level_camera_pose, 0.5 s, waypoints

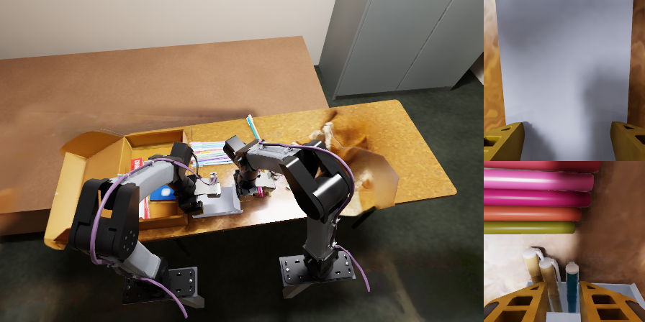R -15 828 390, -14 99 -4, 18 -1 -98, 19. L -156 812 360, 31 95 2, 9 -1 -100, 60. Camera 854, -2 85 53, 100 2 0
R496707347486599496518499402019 L461703340531595502509499400060

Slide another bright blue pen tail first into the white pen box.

R506695362485599495527499404019 L461704339530595502509499400060
